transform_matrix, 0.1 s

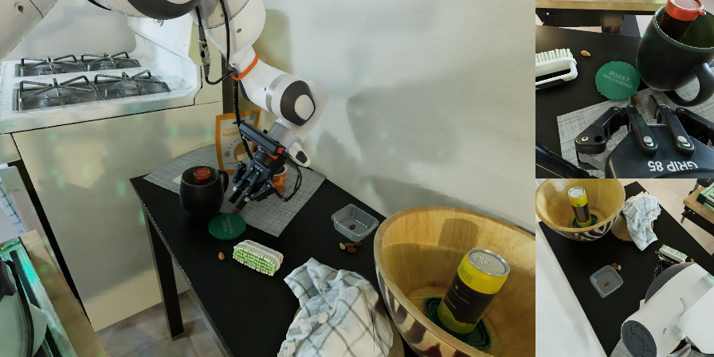R 499 52 28, -70 10 -70, 10 99 4, 29. Camera 95 -437 502, 61 58 -54, 71 -70 5
matrix: -0.705 0.102 -0.702 0.499 0.043 0.994 0.101 0.052 0.708 0.041 -0.705 0.028; gripper: 0.029

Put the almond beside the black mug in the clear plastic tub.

matrix: -0.705 0.066 -0.706 0.493 0.029 0.998 0.064 0.045 0.708 0.024 -0.706 0.022; gripper: 0.028
